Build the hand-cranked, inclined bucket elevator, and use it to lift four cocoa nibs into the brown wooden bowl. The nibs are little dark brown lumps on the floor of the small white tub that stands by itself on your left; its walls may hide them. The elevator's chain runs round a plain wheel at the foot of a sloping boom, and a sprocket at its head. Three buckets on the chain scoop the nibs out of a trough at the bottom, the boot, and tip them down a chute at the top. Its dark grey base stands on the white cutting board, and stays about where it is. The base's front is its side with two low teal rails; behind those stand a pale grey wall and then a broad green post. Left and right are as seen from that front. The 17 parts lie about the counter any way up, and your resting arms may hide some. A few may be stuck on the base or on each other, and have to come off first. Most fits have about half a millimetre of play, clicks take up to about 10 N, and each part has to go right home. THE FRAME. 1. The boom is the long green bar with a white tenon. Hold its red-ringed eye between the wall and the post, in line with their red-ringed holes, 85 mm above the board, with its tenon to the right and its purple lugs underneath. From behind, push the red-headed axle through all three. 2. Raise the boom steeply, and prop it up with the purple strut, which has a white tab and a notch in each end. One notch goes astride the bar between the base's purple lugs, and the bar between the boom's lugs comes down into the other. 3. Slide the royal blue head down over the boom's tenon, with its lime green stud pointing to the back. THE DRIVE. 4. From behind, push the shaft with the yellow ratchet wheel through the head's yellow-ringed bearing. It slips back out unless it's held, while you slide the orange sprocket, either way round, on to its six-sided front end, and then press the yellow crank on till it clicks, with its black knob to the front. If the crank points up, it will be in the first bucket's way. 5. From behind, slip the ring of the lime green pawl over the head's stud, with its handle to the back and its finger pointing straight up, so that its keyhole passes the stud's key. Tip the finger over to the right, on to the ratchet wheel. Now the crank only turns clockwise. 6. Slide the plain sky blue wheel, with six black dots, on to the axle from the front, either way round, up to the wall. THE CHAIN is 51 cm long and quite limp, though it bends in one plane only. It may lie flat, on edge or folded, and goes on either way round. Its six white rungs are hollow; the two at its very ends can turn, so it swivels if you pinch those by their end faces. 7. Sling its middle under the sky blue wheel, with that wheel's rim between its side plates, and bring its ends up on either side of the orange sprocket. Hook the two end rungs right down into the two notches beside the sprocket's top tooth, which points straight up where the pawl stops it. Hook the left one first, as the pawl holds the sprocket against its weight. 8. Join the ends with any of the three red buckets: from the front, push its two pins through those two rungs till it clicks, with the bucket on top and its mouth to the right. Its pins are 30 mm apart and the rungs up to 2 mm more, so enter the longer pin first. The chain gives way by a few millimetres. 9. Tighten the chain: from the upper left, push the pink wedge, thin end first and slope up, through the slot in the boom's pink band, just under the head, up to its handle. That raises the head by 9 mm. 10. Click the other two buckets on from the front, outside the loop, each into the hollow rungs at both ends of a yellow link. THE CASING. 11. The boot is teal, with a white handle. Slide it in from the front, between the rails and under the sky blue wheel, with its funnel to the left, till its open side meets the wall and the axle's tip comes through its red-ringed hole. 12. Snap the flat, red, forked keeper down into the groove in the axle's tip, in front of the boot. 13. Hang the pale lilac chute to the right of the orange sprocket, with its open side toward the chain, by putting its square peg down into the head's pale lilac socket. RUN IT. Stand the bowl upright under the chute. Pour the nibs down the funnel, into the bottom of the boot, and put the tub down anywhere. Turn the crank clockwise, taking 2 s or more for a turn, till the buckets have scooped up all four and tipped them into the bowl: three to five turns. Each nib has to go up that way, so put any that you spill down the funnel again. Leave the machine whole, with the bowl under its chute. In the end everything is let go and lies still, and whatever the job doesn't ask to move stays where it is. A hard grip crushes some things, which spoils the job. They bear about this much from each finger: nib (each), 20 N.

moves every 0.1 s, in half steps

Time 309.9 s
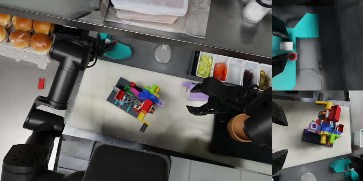C576 R551710294451585517530499595055e621645211 L466759377524580554592499461036e424699269

L500504502498500502473e493492508
L500502500498500502473e492494508
L493500504500500502479
L496502501500500500489
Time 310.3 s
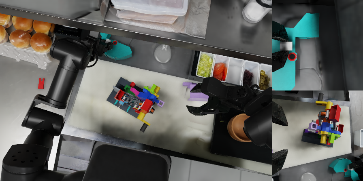C576 R551710294451585517530499595055e621645211 L466759377523581554592500461020e423698270

L496500501500500500489
L496500501500498500489
L496466501
L498430500
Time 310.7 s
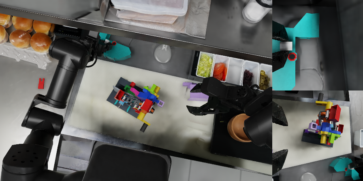C576 R551710294451585517530499595055e621645211 L465757376522582553592500461020e423698270

L506438509
L505468511
L504496501
L504496501
